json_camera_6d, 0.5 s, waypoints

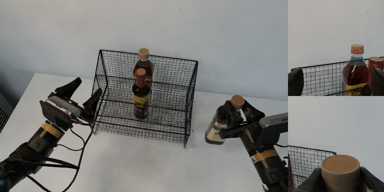R 240 22 570, -22 -80 56, 98 -18 13, 33. L -155 -23 601, 51 -76 40, 86 42 -29, 65. Camera 781, 0 -59 -81
{"right": {"position": [0.240, 0.022, 0.570], "rotation": [0.002, -0.577, -0.817, 0.976, -0.177, 0.128], "gripper": 0.033}, "left": {"position": [-0.155, -0.023, 0.601], "rotation": [-0.048, -0.494, -0.868, 0.859, 0.423, -0.288], "gripper": 0.065}}

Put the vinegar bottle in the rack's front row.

{"right": {"position": [0.216, -0.008, 0.479], "rotation": [0.004, -0.460, -0.888, 0.993, -0.105, 0.059], "gripper": 0.000}, "left": {"position": [-0.221, -0.019, 0.585], "rotation": [-0.035, -0.498, -0.867, 0.957, 0.233, -0.173], "gripper": 0.066}}
